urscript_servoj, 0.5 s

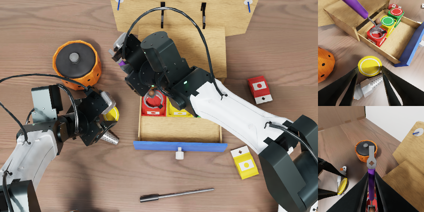R joints 42 111 79 -5 -12 -9, 392 130 174, 46 66 -59, 82 -57 1, 14. L joints 7 82 33 -15 39 52, 293 185 87, 43 -57 -70, -79 -61 0, 51. Camera 11 34 915, 35 2 -94, 1 -100 -2
servoj([0.7245, 1.9290, 1.3793, -0.0930, -0.2089, -0.1598]) # right
rq_move(217) # right
servoj([0.1201, 1.4324, 0.5782, -0.2590, 0.6743, 0.9009]) # left
rq_move(112) # left

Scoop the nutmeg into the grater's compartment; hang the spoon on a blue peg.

servoj([0.8519, 2.0375, 1.5411, -0.1364, -0.1386, -0.0920]) # right
rq_move(255) # right
servoj([0.7623, 1.6284, 0.5739, -0.5681, 0.9951, 1.6463]) # left
rq_move(123) # left
